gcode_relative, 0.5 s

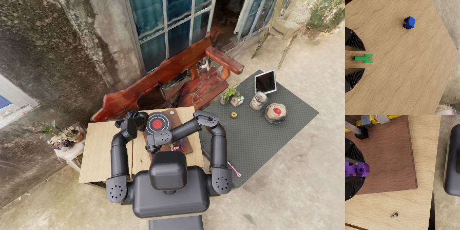R 291 90 145, 17 2 -98, -10 100 0, 22. L 432 350 44, -46 51 -73, 75 66 -1, 29. Camera -93 -20 1300, 49 -3 -87, -9 -100 -2

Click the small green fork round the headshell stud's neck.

T1 G91 G1 X-0.3 Y-0.1 Z-0.3 A0.0 B0.0 C0.0 S10.8
T2 G91 G1 X-6.0 Y4.7 Z-9.4 A-0.1 B0.0 C0.1 S0.0
